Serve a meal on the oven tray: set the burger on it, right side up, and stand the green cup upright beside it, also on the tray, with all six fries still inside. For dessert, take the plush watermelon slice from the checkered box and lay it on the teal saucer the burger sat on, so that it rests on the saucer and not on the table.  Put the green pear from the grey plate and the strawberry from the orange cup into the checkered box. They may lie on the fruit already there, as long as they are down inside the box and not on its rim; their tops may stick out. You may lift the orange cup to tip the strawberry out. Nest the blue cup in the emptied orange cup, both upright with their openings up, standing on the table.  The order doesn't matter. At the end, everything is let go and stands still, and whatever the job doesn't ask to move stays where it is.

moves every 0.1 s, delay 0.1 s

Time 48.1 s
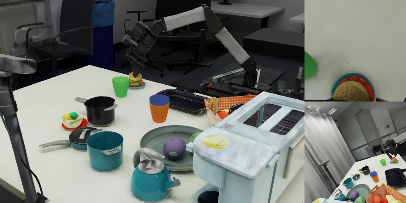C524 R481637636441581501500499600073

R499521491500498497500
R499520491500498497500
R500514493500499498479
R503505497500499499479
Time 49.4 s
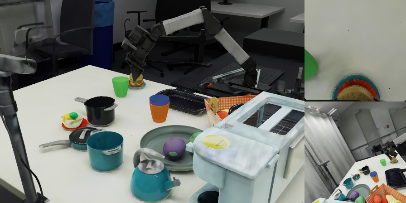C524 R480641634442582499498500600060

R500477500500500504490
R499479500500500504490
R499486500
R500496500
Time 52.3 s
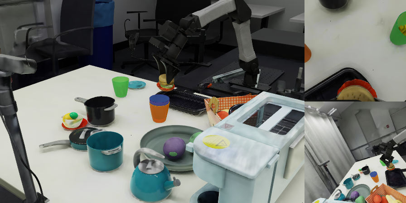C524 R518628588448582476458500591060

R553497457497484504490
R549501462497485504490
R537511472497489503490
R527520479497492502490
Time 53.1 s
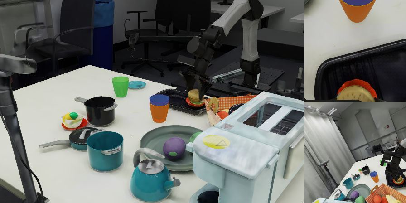C524 R547640573460586468436500577060

R491505490495500505490
R493504492496500504490
R494503493497500503490
R494503493497500502490
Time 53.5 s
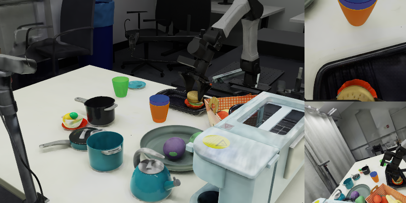C524 R546641572458584466436500577060

R495497494496500503514
R494491493495500505514
R495486494495500505511
R496482495495500506500
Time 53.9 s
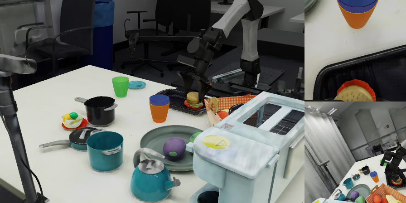C524 R545641572457583465436500577075

R496476495494500506500
R496471495493500508500
R496474495493500507500
R497480495494500506500
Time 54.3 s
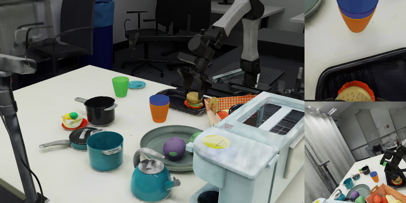C524 R544638571454581463436500577074

R498487496496500504500
R499491497497500503500
R499491497497500503500
R499491497497500503500
R499491497497500502500
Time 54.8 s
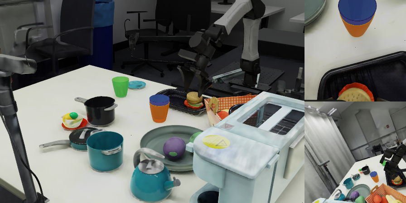C524 R544636571453579461436500577074

R499492498498500502500
R499495498
R499498499
hold
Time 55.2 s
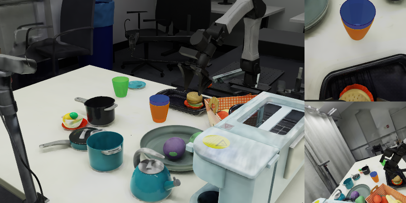C524 R544634570451577460436500577074

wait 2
R504486498499500500500
R508471496498500501500
R523466484500500496500
R535467474503500491500
R547471460506500487500
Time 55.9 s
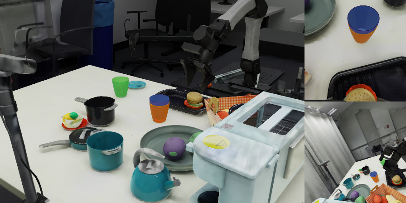C524 R547627566451576457434501575074

R555480457509502484500
R559495455513504483494
R560506457517506482494
R561513462519507484500
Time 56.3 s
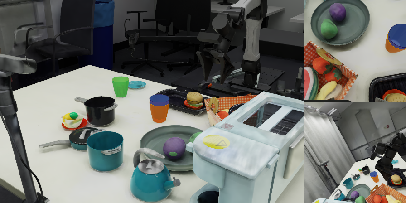C524 R563613544460579453430507571068

R559513464519508487500
R553513474518508491500
R546513480517508493500
R533514493516508495500
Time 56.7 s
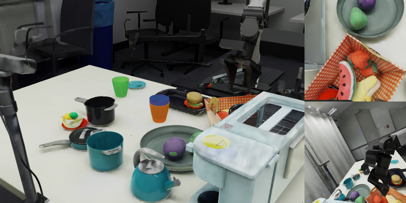C524 R583612526469586460430508571068

R523514500515508497500
R510515509513507498500
R503514513511506499500
R498514514510504499500
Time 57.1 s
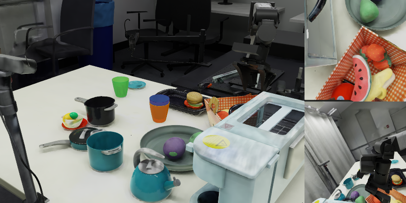C524 R591613521470589466433505574068

R497513511509503500500
R497512509508503500500
R497512507507503500500
R497511506506502500500
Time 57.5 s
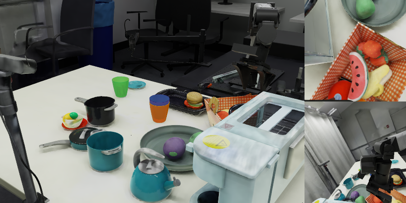C524 R591613523469590470434502575068

R498508505504501499500
R498502502
R499499500
R499498498
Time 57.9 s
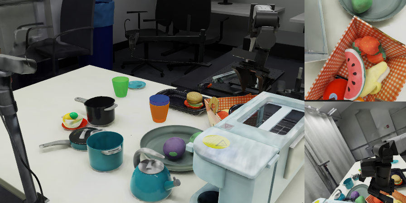C524 R591616524469592475435499576068

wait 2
R496506494498501500500
R491514489497502501500
R487526486496504501500
R482538483496505501500
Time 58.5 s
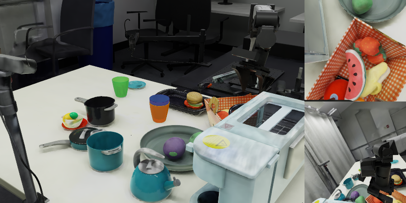C524 R591616523469592474435500576068

R482544486498505500500
R483542487499504501500
R487534489498502501500
R490528491
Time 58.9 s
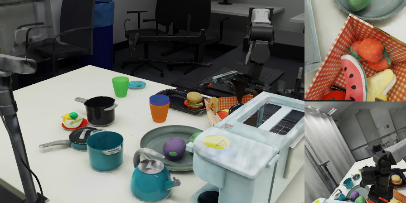C524 R587628522469592477438499578068

R491522493498501501500
R491519493
R492515494
R493512496
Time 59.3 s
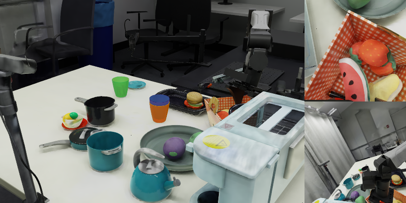C524 R586633520469592477438499579068

R494511498
R494510498
R495510499
R495510499
